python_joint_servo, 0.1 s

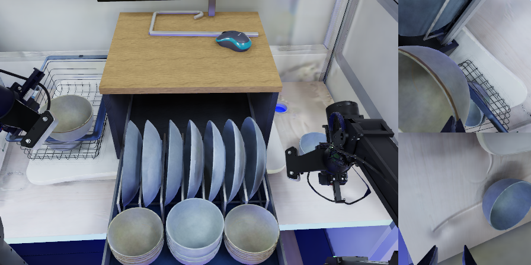R joints -3 59 51 -53 3 -89, 255 -323 98, 42 -9 -90, 90 -5 43, 22. L joints 15 78 103 -93 25 143, 275 290 258, 37 -35 -86, -62 60 -51, 3. Camera -255 10 741, 71 -5 -70, -6 -100 1
right.servo_j([-0.054, 1.031, 0.882, -0.917, 0.051, -1.556])
right.gripper.move(0.022)
left.servo_j([0.257, 1.364, 1.796, -1.621, 0.445, 2.499])
left.gripper.move(0.003)

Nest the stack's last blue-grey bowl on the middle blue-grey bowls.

right.servo_j([-0.179, 1.234, 0.900, -0.671, -0.008, -1.566])
left.servo_j([0.137, 1.123, 1.690, -1.630, 0.438, 2.343])
left.gripper.move(0.000)
